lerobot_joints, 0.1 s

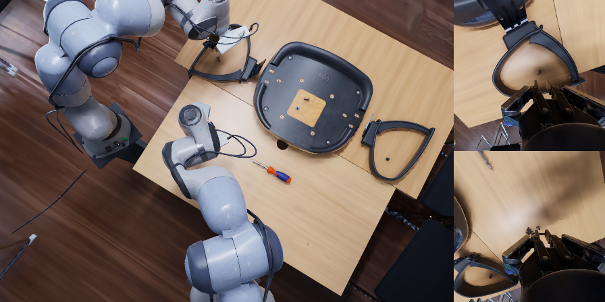R joints 39 18 24 -125 -12 141 -10, 254 108 97, 0 -1 -100, -99 16 0, 23. L joints 0 15 -4 -125 1 140 -93, 556 357 106, 0 -1 -100, -100 2 0, 28. Camera 180 -145 1347, 10 11 -99, 77 -64 0
{"right_j1.pos": 39.1, "right_j2.pos": 18.1, "right_j3.pos": 24.1, "right_j4.pos": -124.6, "right_j5.pos": -11.8, "right_j6.pos": 140.8, "right_j7.pos": -9.5, "right_grip.pos": 26, "left_j1.pos": 0.3, "left_j2.pos": 14.7, "left_j3.pos": -3.6, "left_j4.pos": -125.4, "left_j5.pos": 1.3, "left_j6.pos": 140.3, "left_j7.pos": -92.8, "left_grip.pos": 32}

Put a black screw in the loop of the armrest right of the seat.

{"right_j1.pos": 37.7, "right_j2.pos": 16.3, "right_j3.pos": 23.7, "right_j4.pos": -127.1, "right_j5.pos": -11.1, "right_j6.pos": 142.3, "right_j7.pos": -9.5, "right_grip.pos": 0, "left_j1.pos": 0.3, "left_j2.pos": 14.7, "left_j3.pos": -3.6, "left_j4.pos": -125.4, "left_j5.pos": 1.3, "left_j6.pos": 140.3, "left_j7.pos": -92.8, "left_grip.pos": 31}
